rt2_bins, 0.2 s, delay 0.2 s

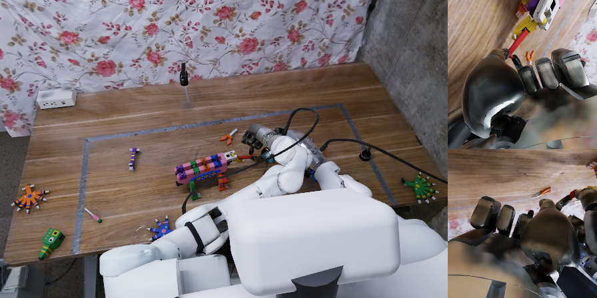R 576 -159 96, 40 72 -57, -92 34 -22, 23, tips 2 -155 237, 3 -187 239, 9 -149 145, 31 -152 139, 49 -153 126. L 546 -89 83, 3 41 -91, 98 18 11, 7, tips -28 162 221, -29 180 219, -17 158 128, 3 162 122, 21 171 111. Camera -174 120 1060, 61 -9 -78, -15 -99 0

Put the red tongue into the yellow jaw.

0 128 128 128 128 128 128 198 128 128 128 128 128 128 128 128 128 128 128 128 128 128 128 128 128 128 128 128 128 255 128 128 128 128 128 128 128 128 128 128 128 128 128 128 128
